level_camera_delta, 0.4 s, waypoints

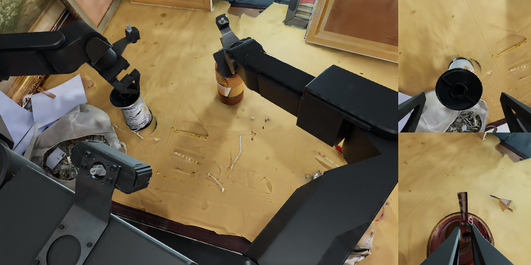R 18 602 552, -19 73 66, 92 -10 38, 14. L -262 568 472, 14 98 13, 70 -1 -71, 99. Base. Camera 759, -10 88 47, 99 11 0

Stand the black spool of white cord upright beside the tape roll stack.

R501511500500500500486 L490500499501500499501 B500500500
